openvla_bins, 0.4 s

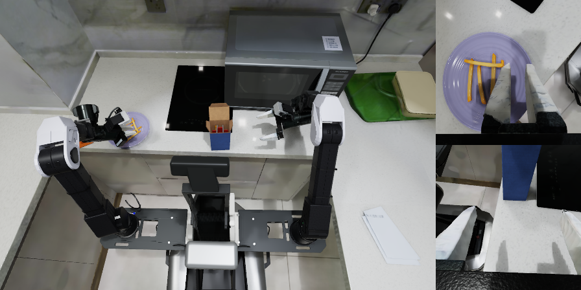R 170 -71 911, -93 20 30, -3 -87 49, 97. L -356 -56 939, 47 -11 88, 55 82 -19, 17. Camera 888, -2 -49 -87

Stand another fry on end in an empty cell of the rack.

128 128 128 128 128 128 247 103 134 140 118 140 87 44
